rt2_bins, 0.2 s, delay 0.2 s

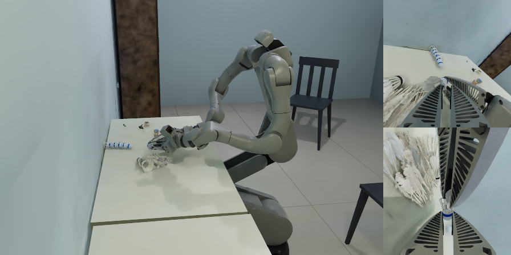R 563 -60 47, 96 15 -22, 25 -18 95, 20. L 534 -15 71, 54 -75 -37, -56 -65 50, 19. Camera 543 1784 816, -10 -93 -34, -99 10 0

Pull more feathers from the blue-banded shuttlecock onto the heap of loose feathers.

0 127 128 128 128 128 128 255 127 130 128 128 128 128 255
